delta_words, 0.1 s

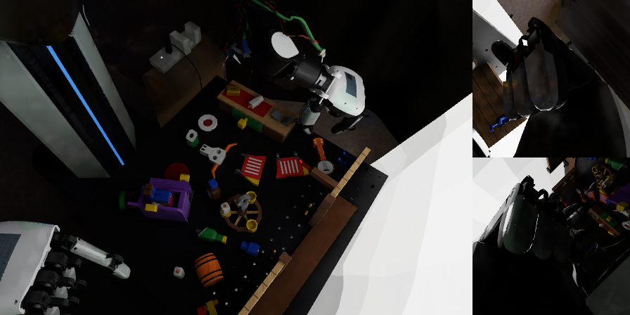R -201 451 69, 40 82 40, -92 38 14, 95, tips 34 132 70, 35 10 80, 24 75 5, 40 72 -8, 55 71 -20. L 194 608 403, -6 93 -36, 100 8 2, 41, tips 17 -105 81, 17 -38 84, 14 -73 18, 31 -74 7, 48 -74 -3. Camera 665, 0 88 48, 100 0 0

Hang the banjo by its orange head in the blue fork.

R right 0 L left 2 down 8 near 1 tipaway 1 ccw 2 tipright 2 close 3t500500500i500500500
